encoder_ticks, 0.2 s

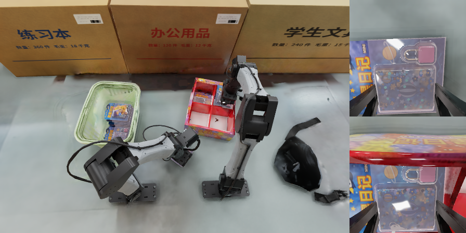R joints -10 117 99 -63 -7 96, 425 -250 101, 16 9 -98, -95 27 -13, 68. L joints -55 85 40 -34 -4 -14, 160 -5 22, 17 -12 -98, -64 -77 -2, 70. Camera -108 34 867, 49 -3 -87, -4 -100 1
1940,3382,3170,1332,1970,3143,68,1426,3012,2500,1665,2002,1887,70

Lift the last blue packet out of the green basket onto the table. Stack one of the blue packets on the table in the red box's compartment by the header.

1940,3467,3237,1267,1973,3139,63,1423,3011,2497,1669,2002,1892,64
